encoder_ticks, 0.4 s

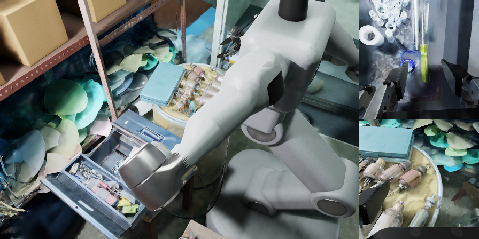R joints -114 77 72 135 18 -30 -40, 307 -325 317, 78 22 -58, 28 -96 2, 100. L joints -3 -18 93 -107 -113 8 -18, 305 276 71, 21 -26 -94, 4 -96 27, 46. Camera -82 755 1109, 32 -58 -75, -87 -49 0
749,2923,2873,3583,2256,1703,1589,100,2009,1840,3102,829,760,2143,1843,46

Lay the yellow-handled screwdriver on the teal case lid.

749,2923,2873,3583,2256,1703,1589,100,2051,1790,3108,891,754,2105,1894,24
